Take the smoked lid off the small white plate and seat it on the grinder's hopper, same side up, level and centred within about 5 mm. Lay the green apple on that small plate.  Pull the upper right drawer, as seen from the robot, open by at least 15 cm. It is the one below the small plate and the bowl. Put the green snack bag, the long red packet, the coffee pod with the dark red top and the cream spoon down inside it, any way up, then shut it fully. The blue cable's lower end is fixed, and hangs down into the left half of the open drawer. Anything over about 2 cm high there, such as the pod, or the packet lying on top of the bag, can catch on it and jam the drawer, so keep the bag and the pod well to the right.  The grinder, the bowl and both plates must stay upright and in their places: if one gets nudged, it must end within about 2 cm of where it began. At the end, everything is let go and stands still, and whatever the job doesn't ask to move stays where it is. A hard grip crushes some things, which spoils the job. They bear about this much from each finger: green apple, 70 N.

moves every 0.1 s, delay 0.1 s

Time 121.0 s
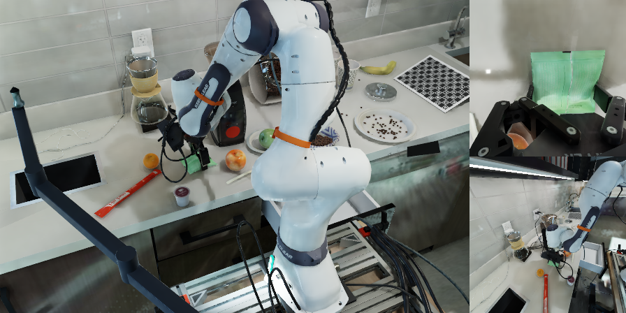C539 R471743537509600505455500589084e526594479

R500505500
R500505500
R500505500
R500505500
R500505500
R500505500
R500505500
R500505500
R500505500
R500505500
R500505500
R500505500
R500505500
R500505500
R500505500
R500505500
R500500500
R500495500
R500488500
R500481500
R501478500
R501476502
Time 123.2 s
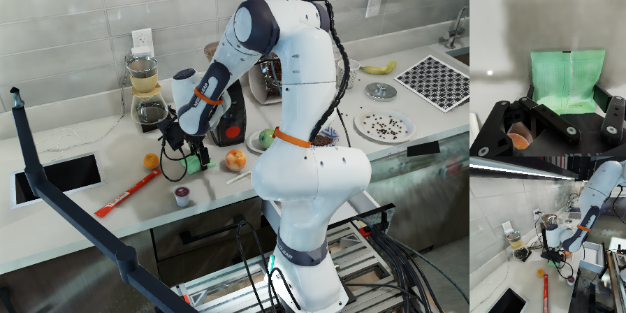C539 R471742536508600502455502589084e527594478

R502477504
R503479504502500497490
R503481504502500497490
R503483504502500498490
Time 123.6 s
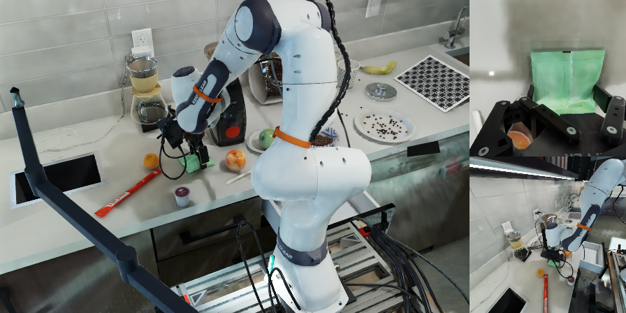C539 R471741535508600502455502589084e527593478

R503483505
R503483505
R502484504
R502489502
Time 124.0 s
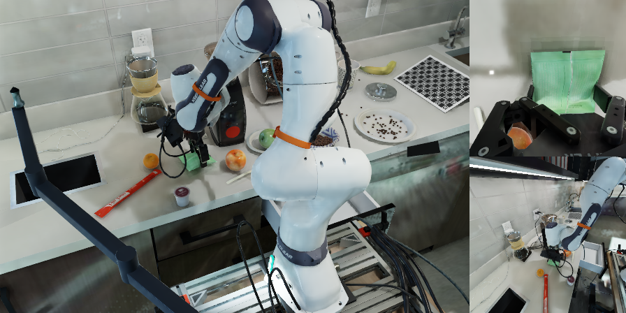C539 R471738537509600503455502589084e527592476

R501494500
hold
R500502499
R500503500
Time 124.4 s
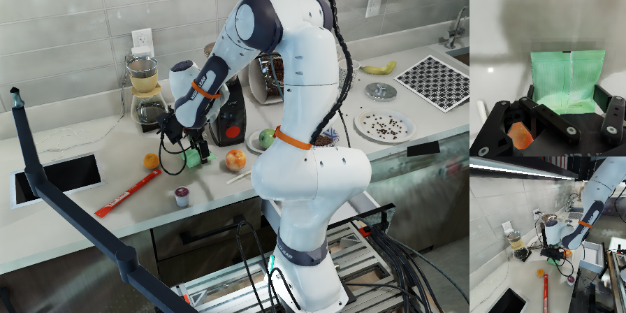C539 R471736536510599504455501589084e527591474

R499503501
R499502502
R499502502
R499502502
R499502502
R498502502
R498502502
R500493499
R501484497
R509465491500498500490
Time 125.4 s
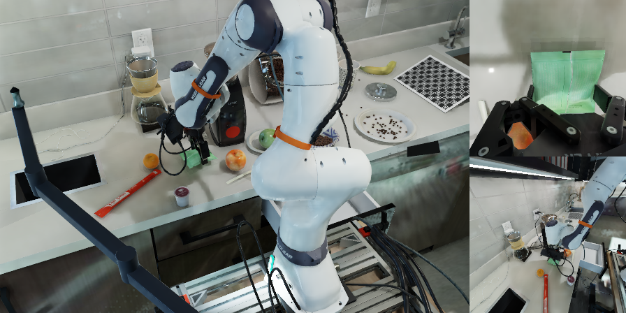C539 R471735536509600503455502589084e528589472

R518446484500495500490
R542446476500486499490
R562452470501478499490
R580467465501471499490
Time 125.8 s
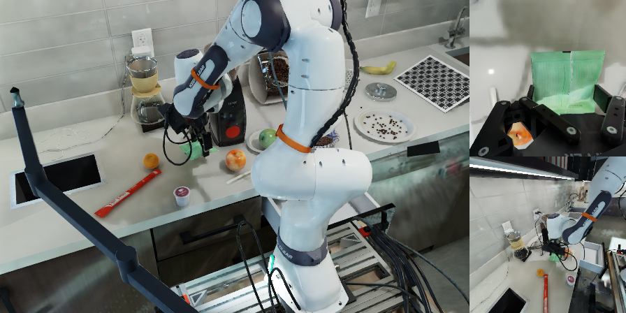C539 R477723533506600501445502584084e531583463

R566480471501478499490
R566486473502476500490
R546490480503482500490
R555490478503476501490
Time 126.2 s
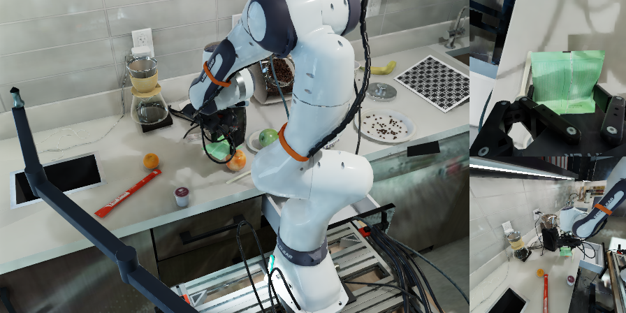C539 R495719525504600499427503568084e533577447

R567489476502470501490
R581489474501465501490
R591488474502463501490
R595491476502464499490
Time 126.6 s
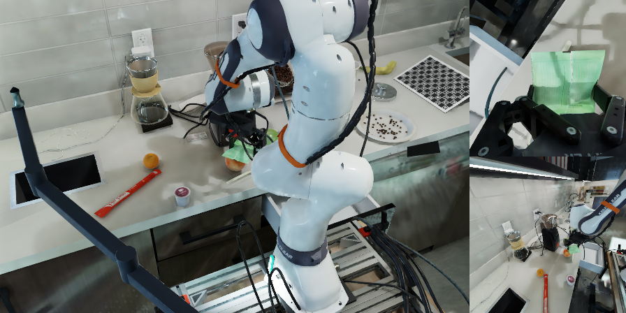C539 R514718519501600498409501542084e533574437

R594494478501465498490
R591499482500467497490
R588503487500468495490
R589508492499469493490
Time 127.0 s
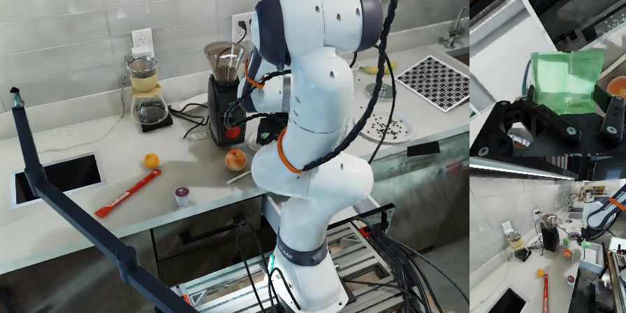C539 R542718514501600497400502509084e536573430

R589511495499470492490
R587515498499471493490
R586519500499472493490
R573527503500476496490
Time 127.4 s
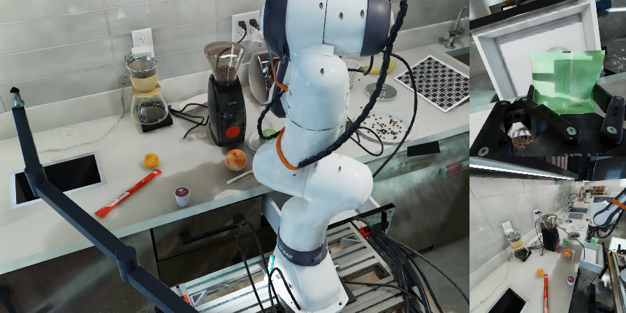C539 R569721511509600497402508480084e541574434

R561532507501479498490
R542543510502485501490
R529550512504489503490
R516559514505493506490
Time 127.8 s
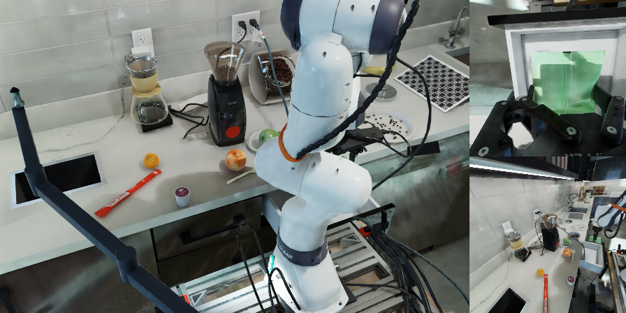C539 R585730511509600501407509464084e551577445

R508566514506495507490
R504569515507497509490
R502572516507498509490
R500569519507499509490
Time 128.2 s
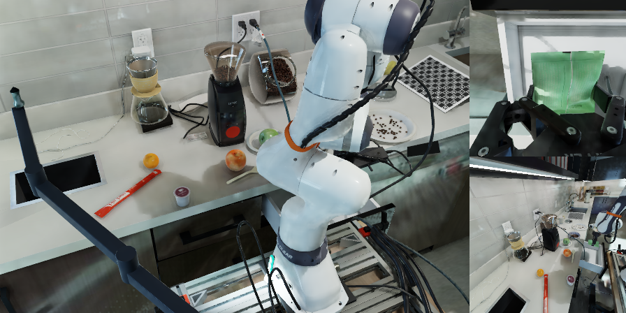C539 R586747512501600506408504461084e565585460

R498565522507499508490
R495560527507500506490
R493556530508500504490
R491552531507500503490
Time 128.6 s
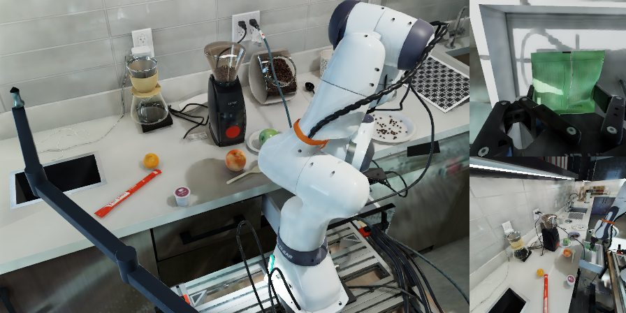C539 R586764516495599511408500461084e579599472

R491549530507499503490
R492540526505499502490
R493531522505500501490
R495523517504500500490
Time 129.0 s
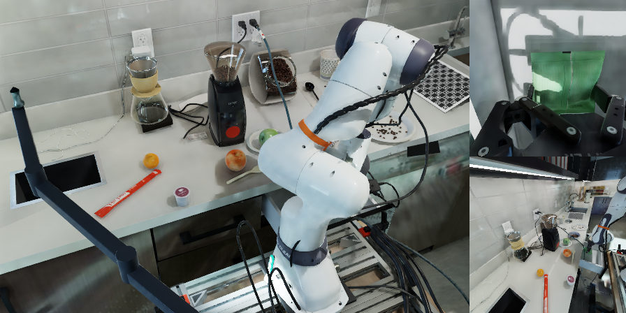C539 R585777521492599515408498461084e585611480

R495517514503500499490
R496514512
R497512511
R498509509502499499514
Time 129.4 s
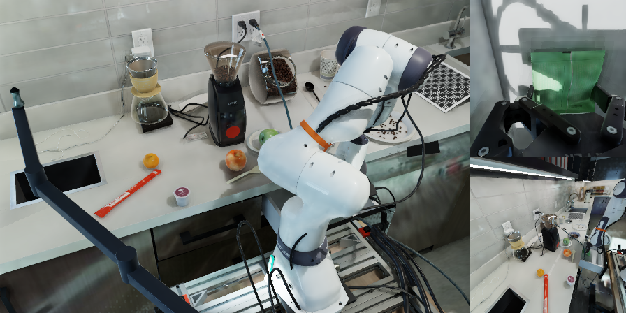C539 R583781523492598515408498462084e586616483

R499506507
R500503506
R500501506
R499501505
